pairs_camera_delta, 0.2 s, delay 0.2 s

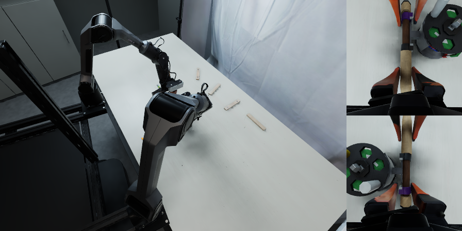R 53 16 806, -22 28 93, 86 -40 32, 28. L -14 -73 879, 20 84 51, -86 40 -32, 26. Camera 688, 1 -61 -79

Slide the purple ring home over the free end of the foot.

R: position x=-9 y=-17 z=+8 rotation rx=+0.3 ry=+0.0 rz=-0.1 grip=-28 | L: position x=+2 y=+1 z=-3 rotation rx=+0.4 ry=+1.0 rz=+0.2 grip=-26
